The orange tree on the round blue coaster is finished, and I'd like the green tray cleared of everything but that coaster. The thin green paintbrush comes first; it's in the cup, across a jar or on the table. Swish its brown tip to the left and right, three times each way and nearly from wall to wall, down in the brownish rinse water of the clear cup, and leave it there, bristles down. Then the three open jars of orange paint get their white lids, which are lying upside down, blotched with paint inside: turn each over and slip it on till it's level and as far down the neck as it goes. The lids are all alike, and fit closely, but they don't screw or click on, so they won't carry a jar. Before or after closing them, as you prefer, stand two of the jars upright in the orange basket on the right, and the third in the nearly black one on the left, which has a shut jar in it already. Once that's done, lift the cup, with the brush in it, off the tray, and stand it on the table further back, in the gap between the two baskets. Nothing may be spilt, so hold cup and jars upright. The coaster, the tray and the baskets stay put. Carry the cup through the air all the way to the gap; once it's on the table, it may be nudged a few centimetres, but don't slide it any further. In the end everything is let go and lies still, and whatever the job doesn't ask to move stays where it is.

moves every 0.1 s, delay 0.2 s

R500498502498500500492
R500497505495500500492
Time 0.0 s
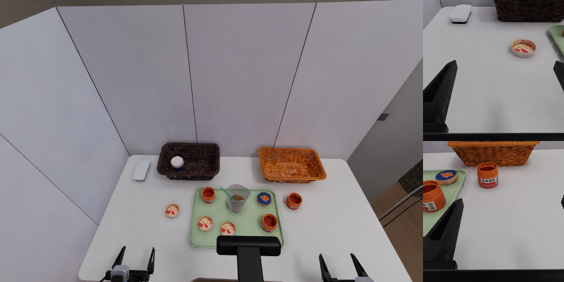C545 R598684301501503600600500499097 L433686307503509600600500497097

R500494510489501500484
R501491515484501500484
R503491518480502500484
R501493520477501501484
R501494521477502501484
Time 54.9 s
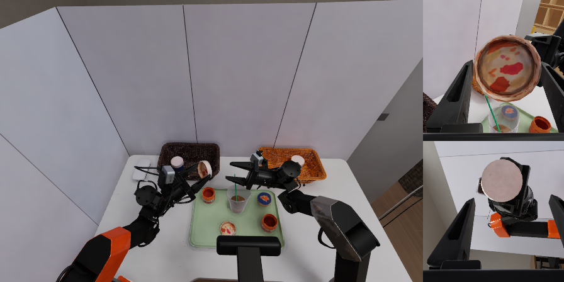C545 R509640353402482512482598496073 L492635352580479557554483418064

R488499494499498504500
R490500495499498503500
R492499495499498503500
R492498495499498503500
R491498495499498504500
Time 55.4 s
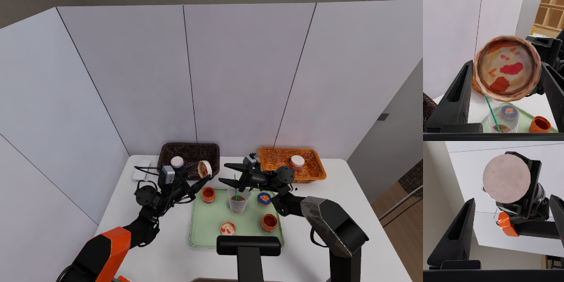C545 R504639351404476510475596492073 L492635352580479557554483418064

R492498495500499503500
R495500497
R498500498
R499500498
R499500498
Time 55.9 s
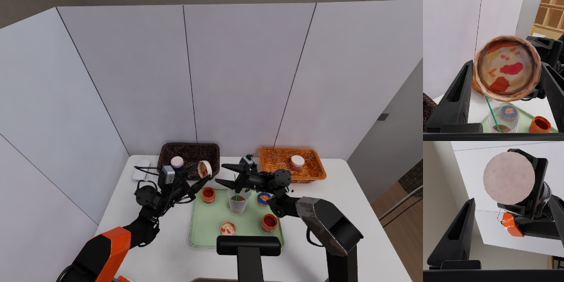C545 R502639350404472510472595491073 L492635352580479557554483418064

R498500498
R498500498
hold
hold
hold
R497499500500500500516
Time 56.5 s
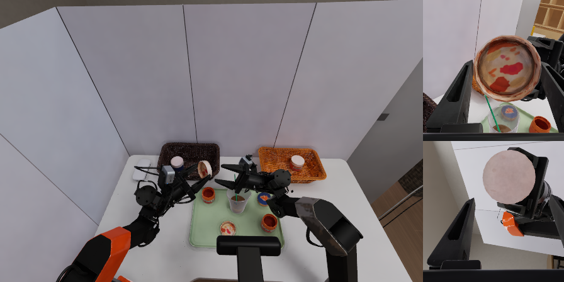C545 R502639350404472509472595491073 L492635352580479557554483418064

R494498501500500500516
R487496502500500501508
R482496502
R486498501
R488499502
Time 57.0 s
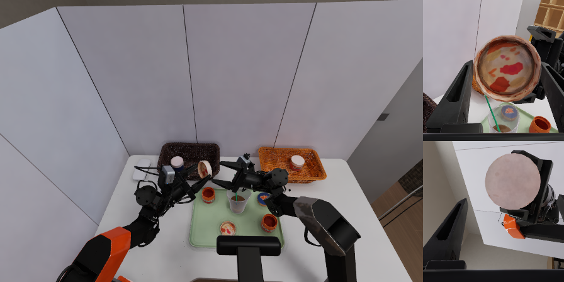C545 R497637350405471509470595492088 L492635352580479557554483418064

R488498503
R488498501
R490499501
R494500501
R495500501
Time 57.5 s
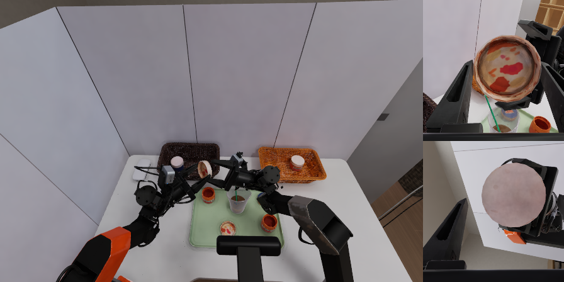C545 R492636351405471509470595492088 L492635352580479557554483418064

R494499501
R493498501
R492498500
R495499501
R498500500
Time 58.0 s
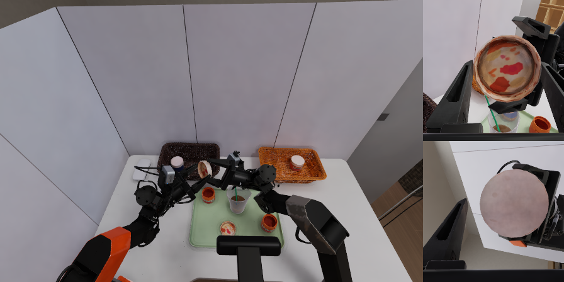C545 R489635352405471509470595492088 L492635352580479557554483418064

hold
hold
R500500500499500500492
R500500500499500500492
R500501500499500500484
R500500500499500500484
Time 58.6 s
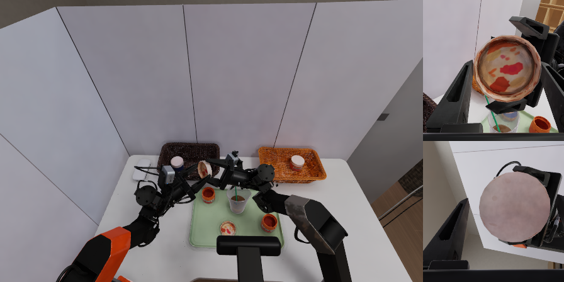C545 R489635352405471509470595491081 L492635352580479557554483418064

R500500500500500500484
R500500500500500500484
R500499500500500500484
R500500500500500500484
R500500500500500500492
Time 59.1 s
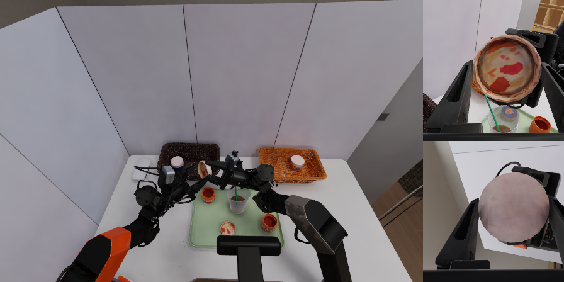C545 R489635352405471509470595491063 L492635352580479557554483418064

R500500500500500500492
R500500500500500500492
hold
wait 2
L501500500500500500527
L500500500500500500527
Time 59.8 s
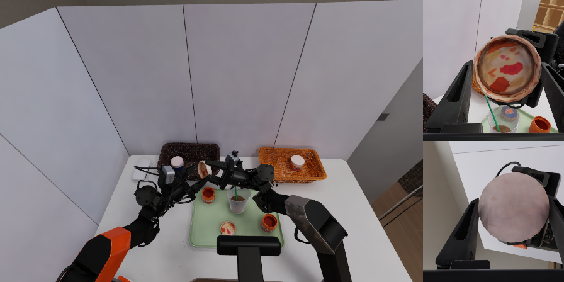C545 R489635352405471509470595491063 L492635352580479557554483418064

L500500500500500500518
hold
hold
hold
hold
